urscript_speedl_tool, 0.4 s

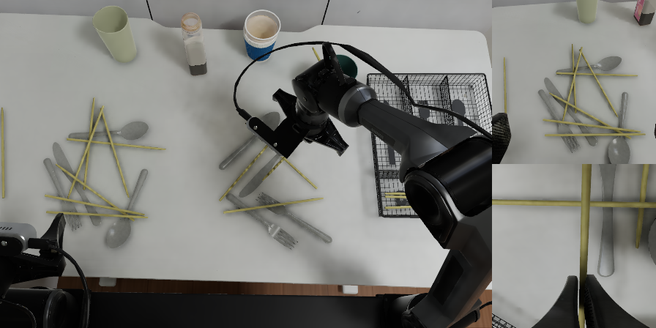R 133 765 332, 7 99 7, -72 0 69, 4. L -297 578 119, 1 56 83, 100 4 -3, 100. Camera 845, 2 94 33, 100 -2 0

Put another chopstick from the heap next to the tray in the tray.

speedl(in_tool([-0.041, -0.086, 0.001, 0.03, 0.03, 0.16]), a=5) # right
rq_move(255) # right
speedl(in_tool([0.000, 0.000, 0.000, 0.00, 0.00, 0.00]), a=5) # left
rq_move(0) # left
